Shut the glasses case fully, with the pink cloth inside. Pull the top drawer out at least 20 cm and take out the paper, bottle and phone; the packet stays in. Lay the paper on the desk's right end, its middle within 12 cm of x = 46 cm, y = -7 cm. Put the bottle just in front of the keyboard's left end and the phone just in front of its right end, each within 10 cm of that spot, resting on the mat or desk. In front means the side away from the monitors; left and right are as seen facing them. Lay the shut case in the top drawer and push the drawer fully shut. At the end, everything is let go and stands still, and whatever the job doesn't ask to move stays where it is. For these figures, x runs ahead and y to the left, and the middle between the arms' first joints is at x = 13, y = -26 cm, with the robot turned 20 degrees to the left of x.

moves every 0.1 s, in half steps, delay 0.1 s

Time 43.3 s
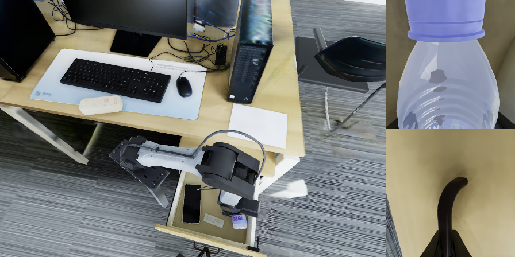C560 R511726248522553582512416552009 L547738285532595504594468507054

L502500502500500500495
L500500500500500500495
L494454499500500500495
L489408498500500500505
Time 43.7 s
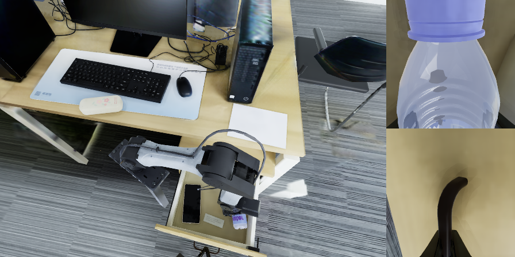C560 R511726248522553582512416552009 L547738286532595504594468507054

L484366504
L500338502
L504336507498500492500
L488348519
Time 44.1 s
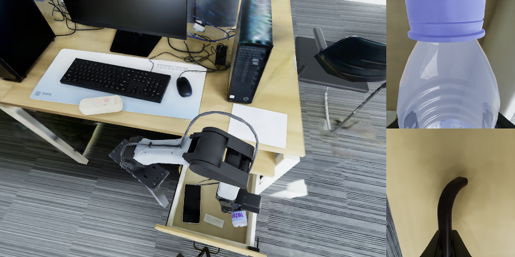C560 R511726248522553582512416552009 L546717286534594503594466507054

L468360530
L460364534502500508500
L466406522502502508500
L474450512502502508500
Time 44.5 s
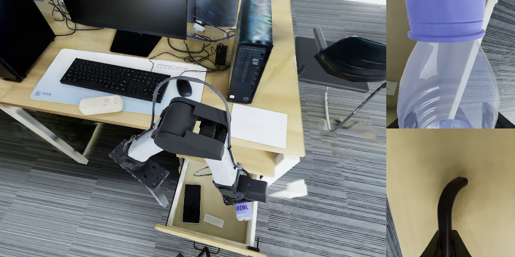C560 R511726248522553582512416552009 L544695290535593503593464508054

L475488506502502508500
L474500504502502508500
L482498502
L488494501
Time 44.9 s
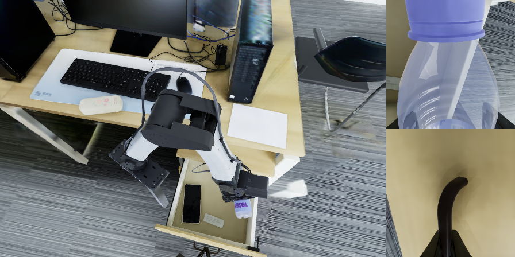C560 R511726248522553582512416552009 L542695291532595503594467507054

L494492499
L500490498
L503488497
L505490497
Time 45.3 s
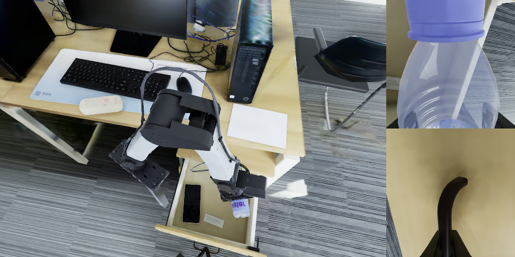C560 R511726248522553582512416552009 L541694291532595504595468507054

L503494497
hold
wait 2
L473466516500496500500
L444430533500492500500
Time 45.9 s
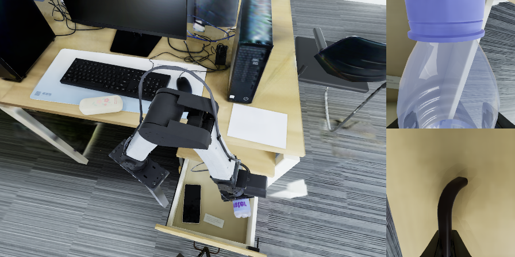C560 R511726248522553582512416552009 L541693291532595503594467507054

L422400544500490500500
L420392553500486500500
L414400556501486506500
L402412557503486512500
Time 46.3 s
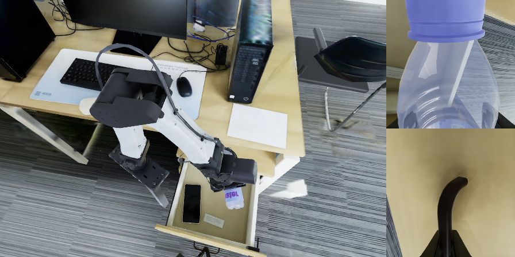C560 R511726248522553582512416552009 L530673298538593503592462512054

L396416558503484514500
L391418562504484516500
L396430575504482518500
L403440586502478518500
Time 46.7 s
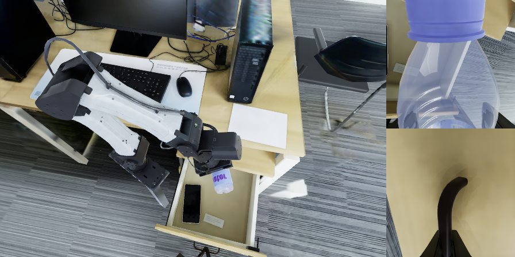C560 R511726248522553582512416552009 L517657307539592507590461520054

L423458587502478518500
L447466582501480514500
L464470578500484510500
L481478552499492506500
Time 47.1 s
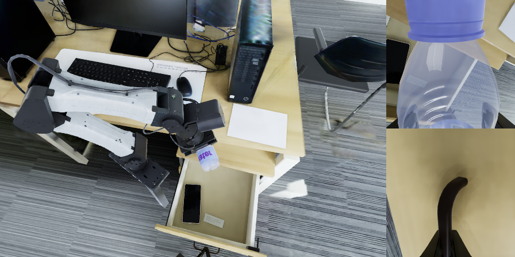C560 R511726248522553582512416552009 L507651322531594513588467534054

L485478551498492502500
L485478559500490500500
L481476578500484498500
L489478560502492498500
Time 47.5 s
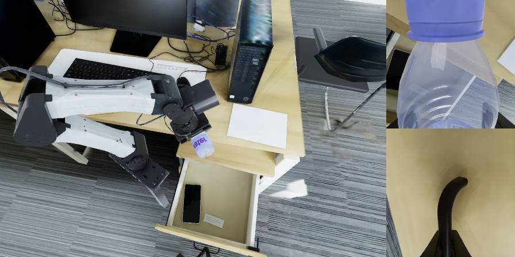C560 R511726248522553582512416552009 L502650332527595515585469543054

L486480555502496498500
L478482558502496498500
L467484573502492498500
L478484556
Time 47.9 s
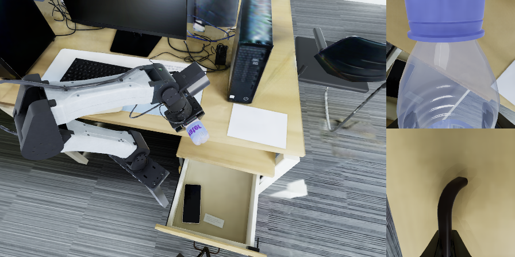C560 R511726248522553582512416552009 L496649342526595517581469550054

L477484550501500496500
L469486554501498496500
L456486567501492496500
L469486552
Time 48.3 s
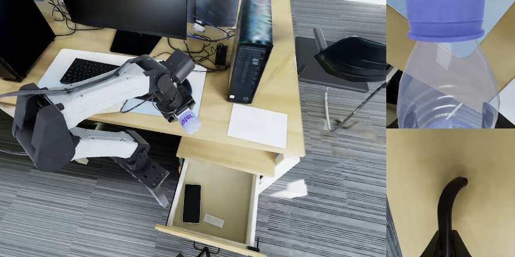C560 R511726248522553582512416552009 L489649350525595518577469556054

L467486546502500498500
L459486546502500498500
L443488556502494498500
L457488545
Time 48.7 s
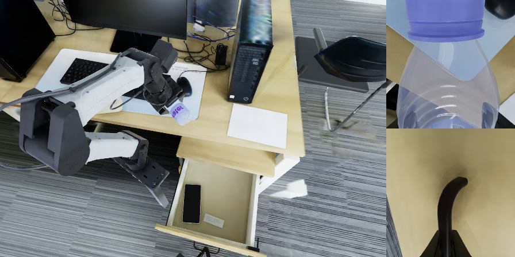C560 R511726248522553582512416552009 L480648357524595520573469561054

L457490538503500497500
L449488536503500497500
L432488542503494497500
L449488536
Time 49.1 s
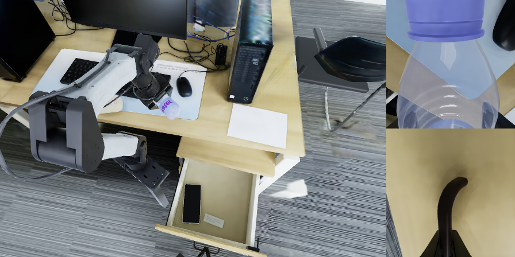C560 R511726248522553582512416552009 L470648362523595521569469566054

L449488530503500497500
L443488529503500497500
L425488531503494497500
L443488527
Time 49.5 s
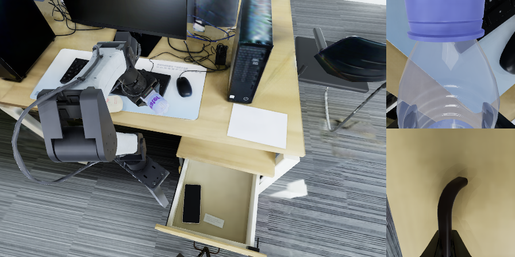C560 R511726248522553582512416552009 L459648365522595522565469570054

L445488527504500499500
L437488529504498499500
L420490535503492497500
L437490531504496499500
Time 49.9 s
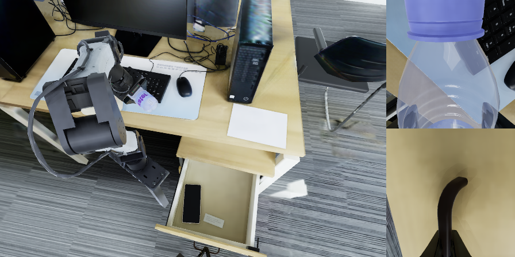C560 R511726248522553582512416552009 L448648367521595523561469573054

L439490530506498499500
L433490532506496499500
L417490533506492499500
L433492530504494499500
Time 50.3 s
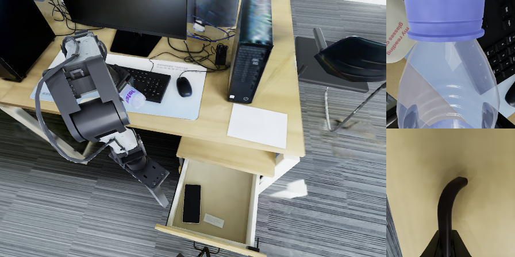C560 R511726248522553582512416552009 L437648370519595525556469577054

L435492529506496499500
L429492531506494499500
L413492534504490499500
L433494530504494499500
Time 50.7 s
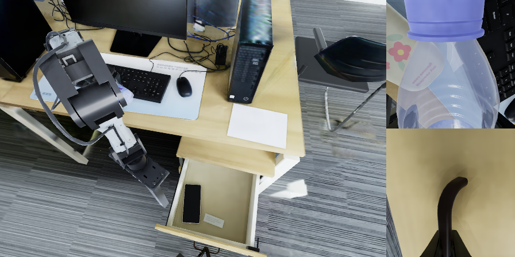C560 R511726248522553582512416552009 L426648373518595526552468579054

L433494530504494499500
L428496527503492497500
L411496531503488497500
L430498526503492497500
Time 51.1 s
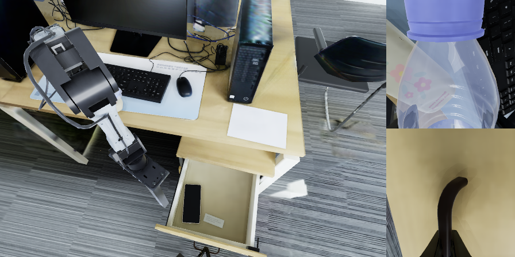C560 R511726248522553582512416552009 L414647376516595527547468582054

L432498526503492497500
L428498527503492497500
L412498528503488497500
L427500523503490497500
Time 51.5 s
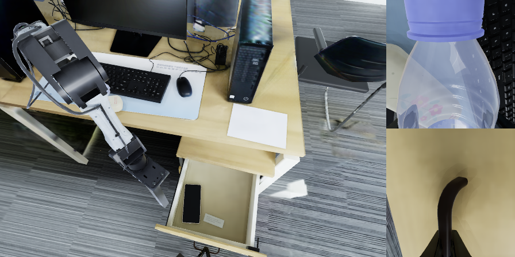C560 R511726248522553582512416552009 L403647379514595529543468584054

L431502522502490498500
L430502524501490496500
L414504528502486498500
L429506520502488498500
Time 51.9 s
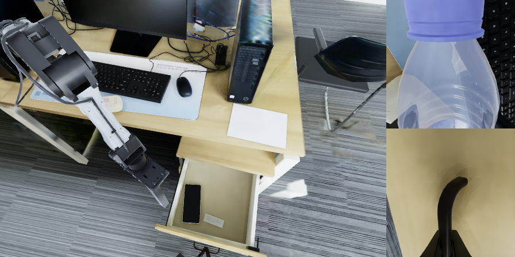C560 R511726248522553582512416552009 L393647381513595530539468586054

L432512517501488496500
L428516518501488494500
L411520524501484496500
L430520518501486496500
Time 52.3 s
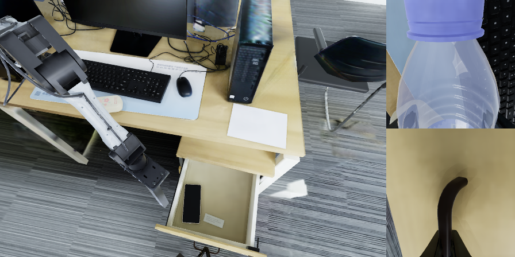C560 R511726248522553582512416552009 L379648385510595531534468588054

L434524515501486494500
L430526518501486494500
L413532524501482496500
L436532515501486494500
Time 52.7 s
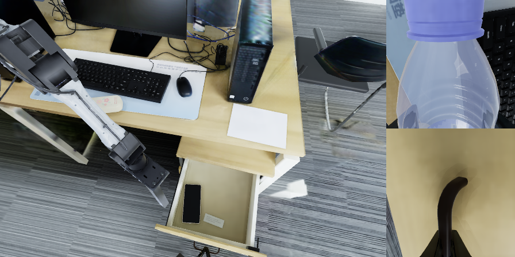C560 R511726248522553582512416552009 L368650388508594532529467590054

L459554507499488494500
L475572506499490494500
L477572507501492496500
L480578504501494496500
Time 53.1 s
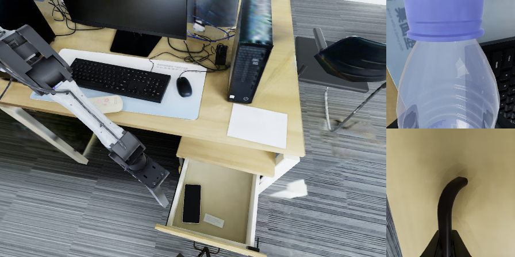C560 R511726248522553582512416552009 L364656388508595532526467591054

L484574504501494496500
L484560504502494498500
L487552505502494498500
L487542505
